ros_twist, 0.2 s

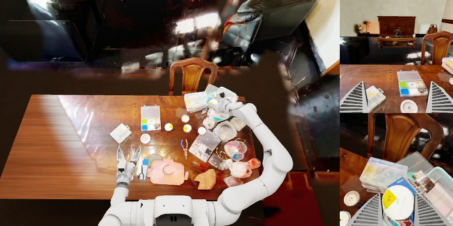R 673 -307 256, 57 14 -81, 38 -92 11, 62. L 345 256 278, 94 -1 -35, -1 -100 1, 119. Camera 50 21 1415, 42 -1 -91, 0 -100 1

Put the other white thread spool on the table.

right_twist: {linear: {x: -0.060, y: 0.140, z: -0.022}, angular: {x: 0.04, y: 0.01, z: 0.14}}
right_gripper: {position: 0.055}
left_twist: {linear: {x: 0.000, y: 0.000, z: 0.000}, angular: {x: 0.00, y: 0.00, z: 0.00}}
left_gripper: {position: 0.119}
